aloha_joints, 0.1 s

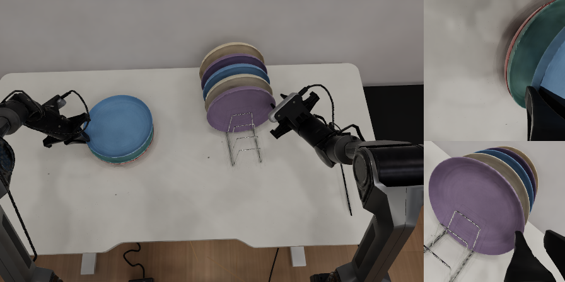R joints 0 113 -44 -32 -42 -12, 456 -222 180, 80 36 -47, 55 -74 38, 29. L joints 13 128 -81 -30 50 11, 417 318 86, 8 -37 -93, 35 -86 37, 3. Camera -9 -33 994, 41 -1 -91, -4 -100 -1
[0.226, 2.231, -1.420, -0.524, 0.869, 0.195, 0.03, 0.006, 1.967, -0.771, -0.563, -0.736, -0.210, 0.29]

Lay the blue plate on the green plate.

[0.227, 2.227, -1.415, -0.517, 0.855, 0.187, 0.00, -0.004, 1.977, -0.770, -0.576, -0.740, -0.220, 0.30]
